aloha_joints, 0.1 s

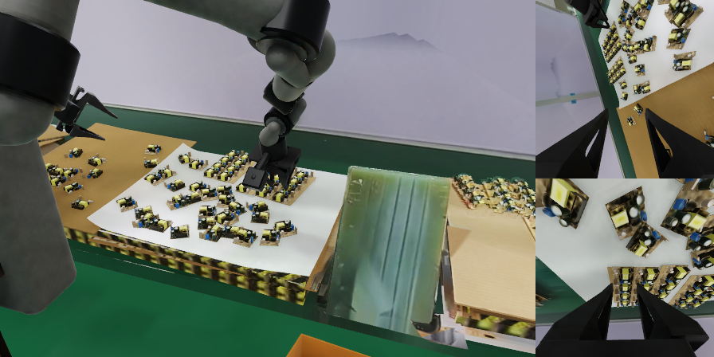R joints -55 52 -73 -84 -66 -32 -36, 456 -268 52, 26 -5 -97, 18 98 0, 36. L joints -26 85 -50 -130 -27 -12 -12, 392 128 170, 45 -65 -61, -52 36 -77, 55. Camera -343 -499 522, 83 27 -48, 31 -95 0
[-0.451, 1.487, -0.872, -2.274, -0.468, -0.213, -0.209, 0.61, -0.961, 0.912, -1.271, -1.472, -1.160, -0.565, -0.620, 0.40]

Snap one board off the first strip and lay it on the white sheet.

[-0.451, 1.487, -0.872, -2.274, -0.468, -0.213, -0.209, 0.63, -0.954, 0.890, -1.259, -1.442, -1.166, -0.573, -0.620, 0.42]
